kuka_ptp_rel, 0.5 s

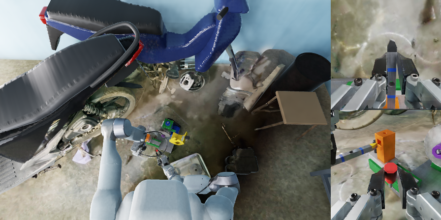R joints -35 63 -74 79 43 28 44, 400 55 141, 81 50 -31, 53 -85 0, 16. L joints -32 -87 140 -80 22 -24 5, 396 180 123, -13 5 -99, 34 94 0, 12. Camera 58 -6 1557, 44 0 -90, 2 -100 1

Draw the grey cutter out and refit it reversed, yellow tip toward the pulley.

R: GRIP(0.0)
L: PTP_REL {A1 0.79, A2 4.75, A3 -5.58, A4 -0.99, A5 4.88, A6 1.63, A7 4.76}
L: GRIP(0.0)
